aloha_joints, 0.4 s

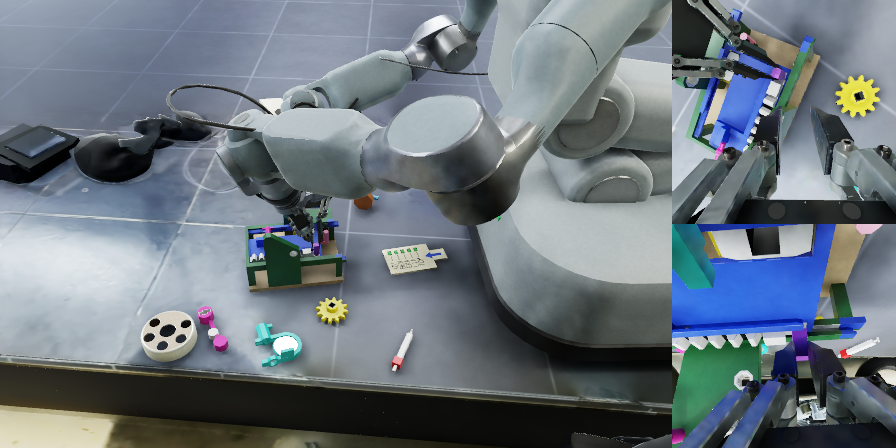R joints -46 77 3 65 154 -3 71, 397 23 90, -9 69 -71, -99 -13 0, 11. L joints 5 -52 55 -79 10 -23 64, 414 84 174, -20 -35 -92, -51 83 -21, 22. Camera 368 863 873, -1 -76 -65, -100 2 0
[0.086, -0.913, 0.966, -1.378, 0.183, -0.402, 1.111, 0.22, -0.806, 1.351, 0.060, 1.135, 2.696, -0.045, 1.239, 0.11]

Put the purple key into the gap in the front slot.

[0.086, -0.913, 0.966, -1.378, 0.183, -0.402, 1.111, 0.23, -0.804, 1.352, 0.058, 1.127, 2.693, -0.048, 1.235, 0.26]
